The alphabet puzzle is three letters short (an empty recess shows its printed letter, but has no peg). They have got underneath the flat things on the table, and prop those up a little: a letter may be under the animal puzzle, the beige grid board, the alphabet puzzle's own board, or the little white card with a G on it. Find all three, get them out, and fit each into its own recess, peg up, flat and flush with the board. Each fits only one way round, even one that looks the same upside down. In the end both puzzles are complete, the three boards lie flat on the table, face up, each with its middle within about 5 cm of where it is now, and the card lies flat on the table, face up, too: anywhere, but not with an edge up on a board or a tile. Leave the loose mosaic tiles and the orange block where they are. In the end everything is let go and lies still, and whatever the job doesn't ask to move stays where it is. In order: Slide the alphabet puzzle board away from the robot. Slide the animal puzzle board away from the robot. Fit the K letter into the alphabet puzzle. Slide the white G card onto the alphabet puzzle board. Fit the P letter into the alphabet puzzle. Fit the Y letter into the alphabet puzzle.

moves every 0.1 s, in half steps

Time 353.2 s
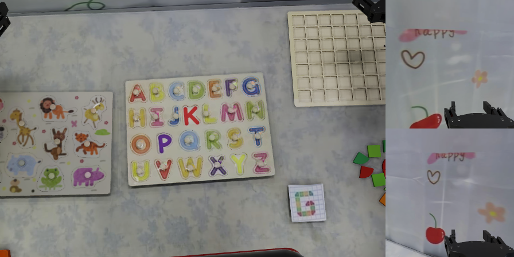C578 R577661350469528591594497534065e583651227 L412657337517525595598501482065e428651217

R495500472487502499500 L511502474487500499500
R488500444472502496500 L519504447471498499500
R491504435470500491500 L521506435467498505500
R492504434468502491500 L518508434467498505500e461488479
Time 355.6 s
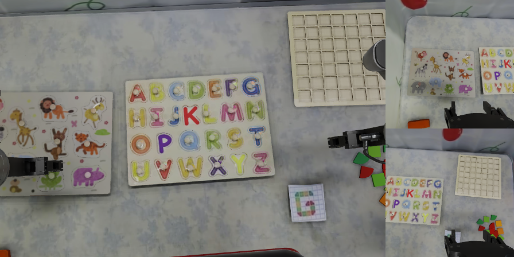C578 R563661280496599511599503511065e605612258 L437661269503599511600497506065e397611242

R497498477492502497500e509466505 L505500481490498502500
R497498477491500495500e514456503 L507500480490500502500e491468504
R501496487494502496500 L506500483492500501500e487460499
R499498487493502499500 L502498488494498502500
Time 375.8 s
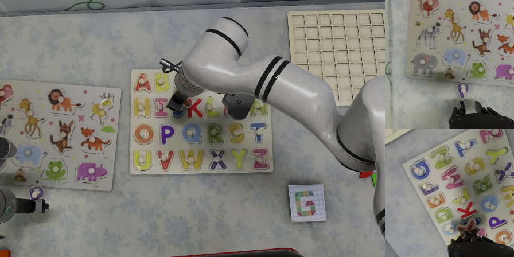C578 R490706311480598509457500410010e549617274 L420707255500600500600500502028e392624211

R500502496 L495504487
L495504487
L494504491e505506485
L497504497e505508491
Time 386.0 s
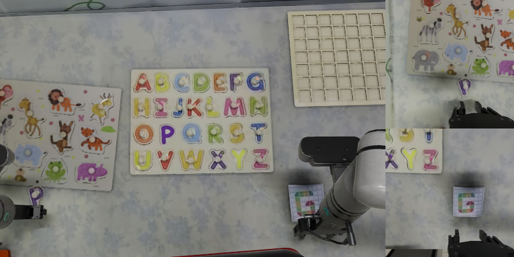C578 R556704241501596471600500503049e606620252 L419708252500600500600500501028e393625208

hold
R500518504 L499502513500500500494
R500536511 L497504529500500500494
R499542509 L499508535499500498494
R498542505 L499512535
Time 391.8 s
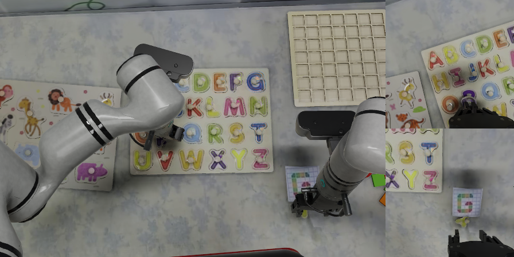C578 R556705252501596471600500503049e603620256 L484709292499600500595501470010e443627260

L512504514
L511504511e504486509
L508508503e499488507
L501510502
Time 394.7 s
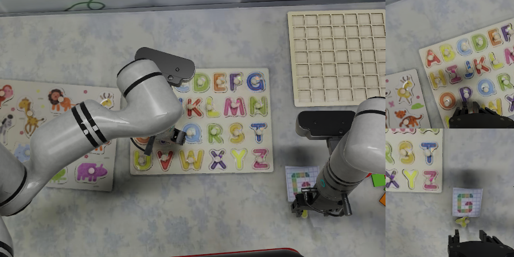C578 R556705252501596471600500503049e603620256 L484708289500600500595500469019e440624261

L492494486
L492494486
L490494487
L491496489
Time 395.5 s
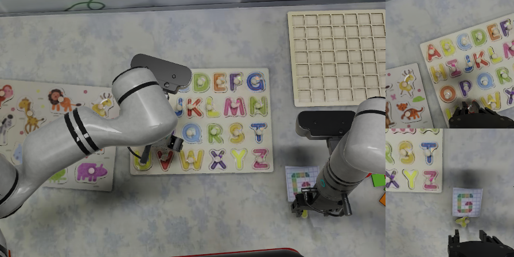C578 R556705252501596471600500503049e603620256 L483706286500600500595500469019e436624261

R500500500499472509494 L480476498500500500540
R500500500499444518494 L462452496500500500540
R499500498499442518488 L455444501500498500533
R500500500499444518488 L444458499500498500514
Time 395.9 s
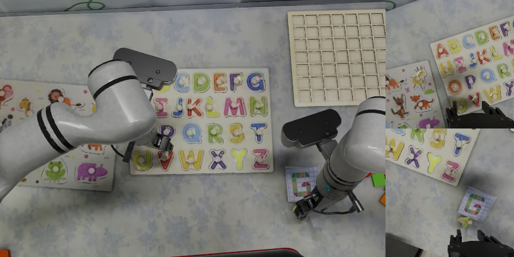C578 R556705252501596471591512540038e603619256 L476697285501600500595499469061e430621261

R500500500499444518488 L434470497500498500505
R502500499500444515488 L427474495
R501500497499468509489 L456484498
R499498498500466511493 L454488497
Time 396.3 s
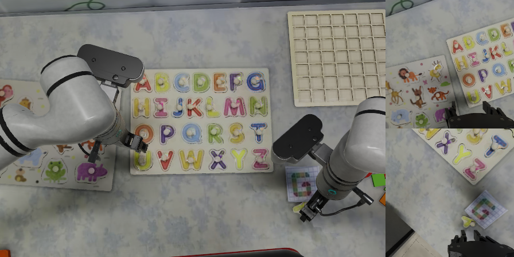C578 R556705253501596471570520569023e603617257 L465693284501600500595500469063e420619258

R501500497498448516500 L443484493
R501500497498442516500 L425482496
R500500500499468509500 L454490497
R499500503506486504500e505506491 L454492497
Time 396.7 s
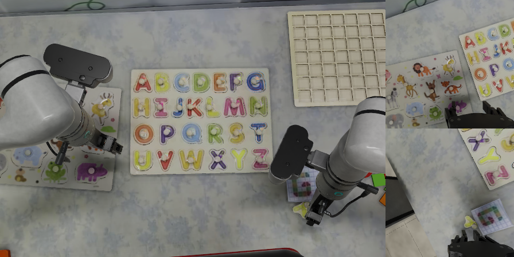C578 R556705253501596472543525587021e603616258 L454691283500600500595500469063e411617253

R500502504515484505500e511506485 L441490494
R502506504517482506500 L425488496e456496462
R503504501510490503500 L455492497e476502478
R503504503509490501500 L455496495
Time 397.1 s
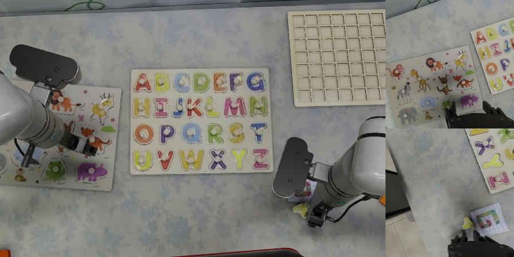C578 R556706254500598481533517593021e605617255 L443689282501600500595499469063e404616247

R502504506514484503500 L442494496
R502504506517482504500 L425492496
R503504503512490502500 L454494497
R502504504511490500500 L455494497
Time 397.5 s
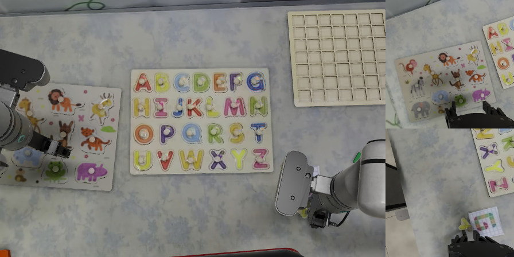C578 R556706255500600492524508597021e607617253 L431688281500600500595500469063e398614241

R500504506515484500500 L442494496
R500504504516480502500 L424494494
R500504500509488501500 L455496497
R502512499 L485498500
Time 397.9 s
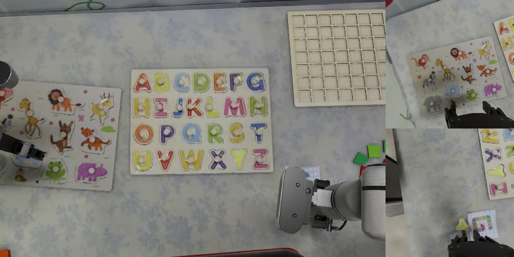C578 R556707256500600500514500599021e608618251 L421687280500600500595500469063e394611236

R500522500
R499526498
R498526496
R498522496
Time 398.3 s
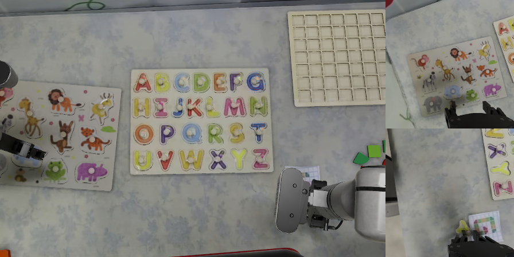C578 R556712256500600500514500599021e607620250 L421687281500600500595500469063e394611236

R499518498
R499510498500500500494
R499502498500500500494
R498500496500500500490
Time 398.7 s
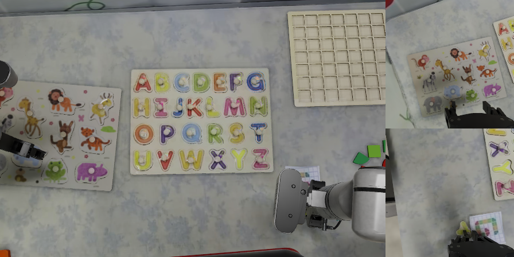C578 R556714256500600500514500599014e607621249 L421687281501600500595499470063e394611236

R499500498500500500491
R499502498498500501493
R499502498498500501494
R501500497500502500495
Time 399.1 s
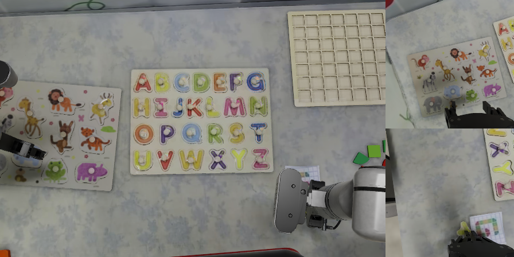C578 R556714256499600500514500599010e607621249 L421687281501600500595499470063e394611236

R501500497500502500495
R501500497500500500504
hold
hold
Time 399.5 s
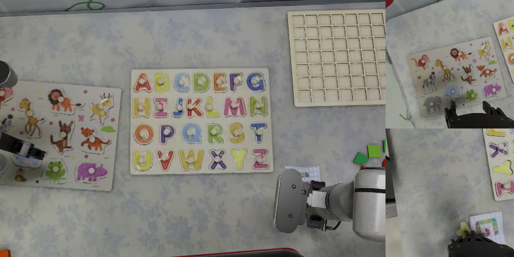C578 R556714256499600500514500599010e607621249 L421687281501600500595499470063e394611236

hold
R501492497
R500484496
R500480496
R500480496
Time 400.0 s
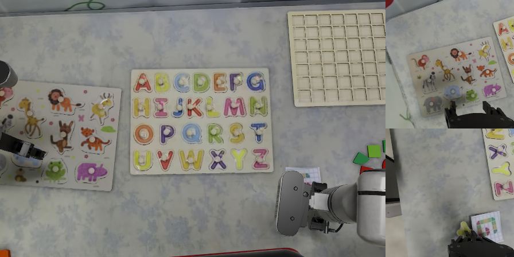C578 R556711255499600500514500599010e608620249 L421687281501600500595499470063e394611236

R501488487
R502496478
R502500473
R499500472
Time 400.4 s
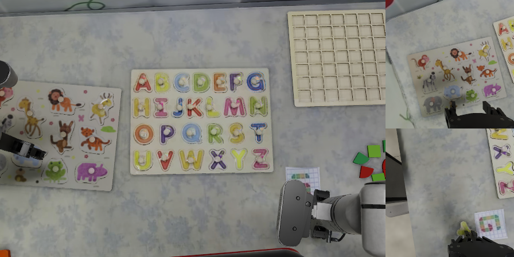C578 R556710251500600501514500599010e608621249 L421687281501600500595499470063e394611236

R473492498500512500500
R450484525500524500500e451536529
R443482534501522502500e448534532
R443488525498522501500
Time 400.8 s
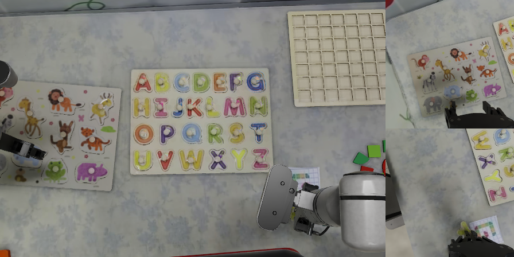C578 R548707255500600501530499595010e600626253 L421687281501600500595499470063e394611236

R439490531498526501500
R442492528499522503500
R442494528498522501500
R437496532498526501500
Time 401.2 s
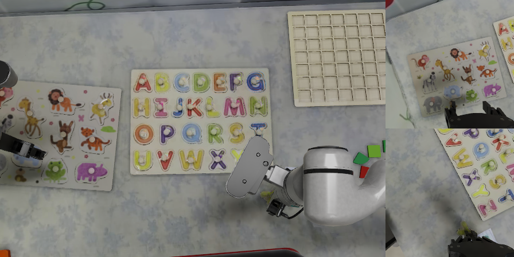C578 R537706262500600500548500588010e589630259 L421687281501600500595499470063e394611236

R440496529501522502500
R444498527500522500500
R442500532500524500500
R444500527499522503500
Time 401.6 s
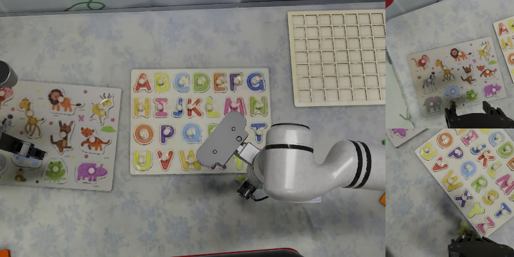C578 R526705269500600500563500577010e577632263 L421687281501600500595499470063e394611236

R467498514498512501500
R473500513500510500500
R471502514500512500500
R471502514500512500500
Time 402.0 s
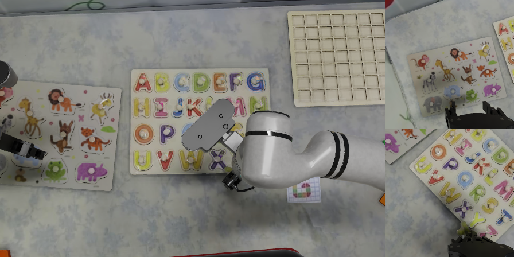C578 R521706272500600500570500571010e571632265 L421687281501600500595499470063e394611236

R476502510500510500500
R480502508501506502500
R481500508501506502500
R484500509500506500500
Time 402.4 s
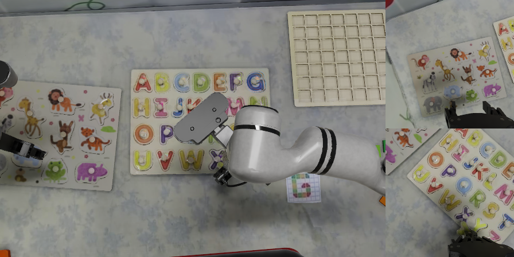C578 R517706274500600501574500567010e568632265 L421687281501600500595499470063e394611236

R486500508500504500500
R485502506498506501500
R487502505
R492500501501544502500
